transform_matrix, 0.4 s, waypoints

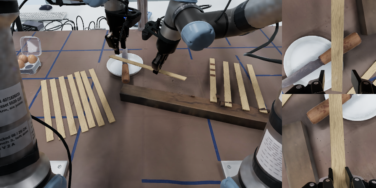R 473 -54 108, 12 23 -97, 88 -48 0, 24. L 558 100 152, 0 0 -100, -88 48 0, 45. Camera -149 -14 601, 70 3 -71, 2 -100 -3
right matrix: 0.466 0.876 0.122 0.473 0.846 -0.481 0.230 -0.054 0.260 -0.004 -0.965 0.108; gripper: 0.024
left matrix: -0.477 -0.879 -0.001 0.558 -0.879 0.477 -0.001 0.100 0.001 0.001 -1.000 0.152; gripper: 0.045

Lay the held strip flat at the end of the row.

right matrix: 0.467 0.876 0.120 0.473 0.847 -0.482 0.226 -0.055 0.256 -0.004 -0.967 0.108; gripper: 0.000
left matrix: -0.475 -0.880 -0.001 0.555 -0.880 0.475 -0.001 0.094 0.002 0.001 -1.000 0.104; gripper: 0.046
